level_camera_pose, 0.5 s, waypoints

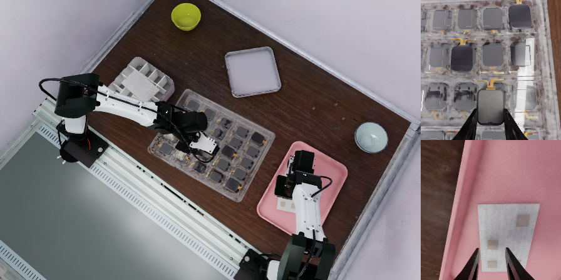R 258 1140 156, 1 100 6, 98 0 -20, 33. L -29 1137 297, 47 85 -25, -51 3 -86, 33. Camera 1175, 0 96 28, 100 0 0
R564785289501600506598500480033 L493784324547585475449503414033

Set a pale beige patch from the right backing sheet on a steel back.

R565788289500600502597501477028 L493786324546586475450502413026
